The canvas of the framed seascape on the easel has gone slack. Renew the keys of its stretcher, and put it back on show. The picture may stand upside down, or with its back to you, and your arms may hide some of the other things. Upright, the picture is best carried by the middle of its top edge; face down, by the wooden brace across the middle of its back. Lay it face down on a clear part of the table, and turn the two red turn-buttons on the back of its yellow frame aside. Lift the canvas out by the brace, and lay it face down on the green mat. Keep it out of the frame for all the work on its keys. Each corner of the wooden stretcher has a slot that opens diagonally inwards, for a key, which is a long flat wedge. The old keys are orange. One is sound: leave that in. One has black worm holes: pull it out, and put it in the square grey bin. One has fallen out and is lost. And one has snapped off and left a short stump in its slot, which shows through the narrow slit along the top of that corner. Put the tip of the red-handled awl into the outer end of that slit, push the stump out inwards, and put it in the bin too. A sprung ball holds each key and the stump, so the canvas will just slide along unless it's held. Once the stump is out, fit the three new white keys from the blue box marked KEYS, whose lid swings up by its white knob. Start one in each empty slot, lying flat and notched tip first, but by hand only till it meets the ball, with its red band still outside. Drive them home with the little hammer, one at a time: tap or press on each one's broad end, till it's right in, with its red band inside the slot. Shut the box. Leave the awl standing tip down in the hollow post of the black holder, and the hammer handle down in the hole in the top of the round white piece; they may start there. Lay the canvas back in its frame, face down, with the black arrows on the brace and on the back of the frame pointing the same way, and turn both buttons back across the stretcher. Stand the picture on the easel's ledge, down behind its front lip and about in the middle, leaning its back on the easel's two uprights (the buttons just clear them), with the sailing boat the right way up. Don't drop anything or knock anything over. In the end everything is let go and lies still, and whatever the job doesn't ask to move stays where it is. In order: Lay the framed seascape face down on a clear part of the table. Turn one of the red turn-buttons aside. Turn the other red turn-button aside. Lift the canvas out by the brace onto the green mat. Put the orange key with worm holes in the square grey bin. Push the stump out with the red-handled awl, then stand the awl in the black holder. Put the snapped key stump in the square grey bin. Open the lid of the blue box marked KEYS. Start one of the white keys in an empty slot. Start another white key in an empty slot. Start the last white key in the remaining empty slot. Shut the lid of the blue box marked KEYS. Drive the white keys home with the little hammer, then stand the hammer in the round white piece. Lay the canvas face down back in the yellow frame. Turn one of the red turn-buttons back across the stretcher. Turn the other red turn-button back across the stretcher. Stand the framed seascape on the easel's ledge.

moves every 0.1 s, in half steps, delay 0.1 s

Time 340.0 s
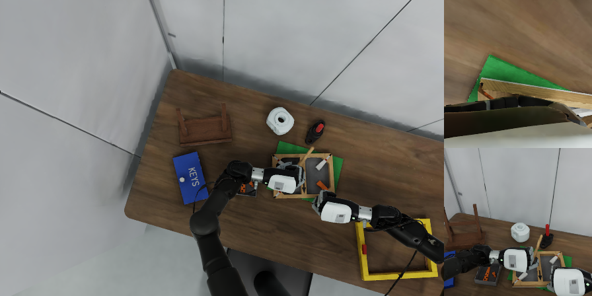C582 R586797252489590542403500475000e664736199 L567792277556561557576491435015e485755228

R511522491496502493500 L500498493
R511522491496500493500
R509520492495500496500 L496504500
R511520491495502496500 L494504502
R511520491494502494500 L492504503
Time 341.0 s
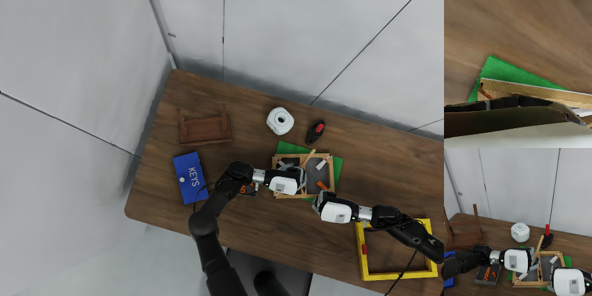C582 R586797252489590542403500475000e664736199 L567791276557561556575490435015e484755228

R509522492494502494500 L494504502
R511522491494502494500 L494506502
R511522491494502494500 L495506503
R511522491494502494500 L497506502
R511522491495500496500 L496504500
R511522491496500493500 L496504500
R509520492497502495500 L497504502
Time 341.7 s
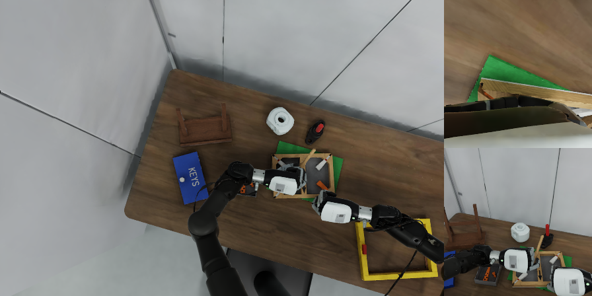C582 R586797252489590542403500476000e664736199 L567791276557561556575490435015e484755227

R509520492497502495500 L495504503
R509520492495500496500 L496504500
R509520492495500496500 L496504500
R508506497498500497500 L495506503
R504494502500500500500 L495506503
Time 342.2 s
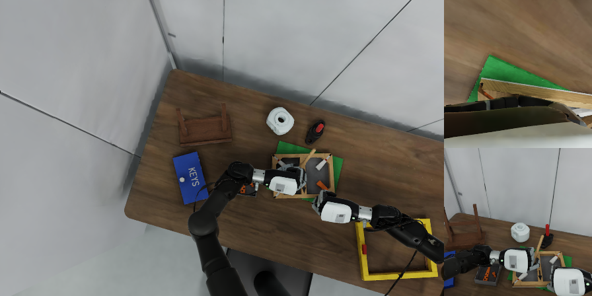C582 R586797252489590542403500476000e664735199 L567791276557561556575490435015e484755227

R503474501 L497504502
R500458500 L496504500
R500452504 L496504500
R498454508 L496504500
R500470507 L496504500
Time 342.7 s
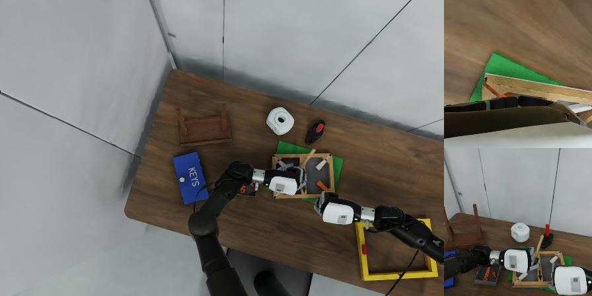C582 R587792251490591541403501475000e666732199 L567791276557561556575490435015e484755227

R499482506 L497504502
R500490504 L495504503
R499492503 L495504503
R499492503 L496504500
R499492506 L496504500
R499492506 L495504503
R498492504 L495506503
R498492504 L497504502
R499492506 L496504500
R499492506 L496504500
R498492504 L497504502
R498492504 L496504500
R498492504e505524485 L496504500
R499492506e506550472 L497504502
R499494506e504568462 L497504502
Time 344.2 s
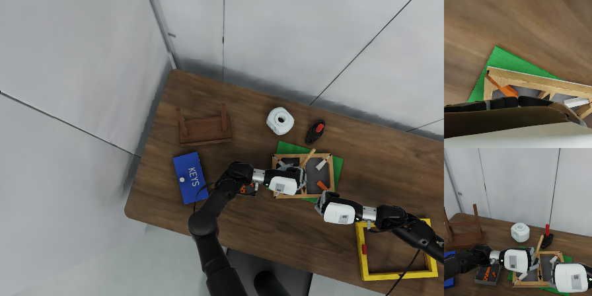C582 R587789252491591541403502474000e666733198 L567791276557561556575490435015e484755227

R499496503500504504500e497574462 L496504500
R498494504499504506500e493564467 L496504500
R495494503500504507500 L497504502
R493492504502502506500 L495504503
R497496502 L495504503
